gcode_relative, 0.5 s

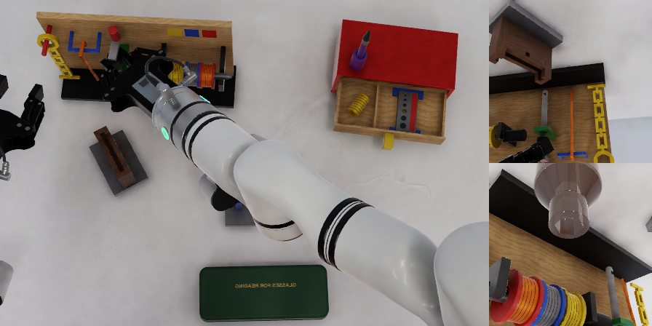R 488 202 121, 59 60 -54, -71 70 1, 16. L 423 298 173, 87 -17 -46, 19 98 0, 35. Camera 157 26 916, 26 2 -96, 7 -100 0

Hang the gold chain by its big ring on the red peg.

T1 G91 G1 X-0.5 Y0.2 Z-5.4 A0.0 B0.0 C-0.1 S9.2
T2 G91 G1 X0.0 Y0.0 Z0.0 A0.0 B0.0 C0.0 S36.2
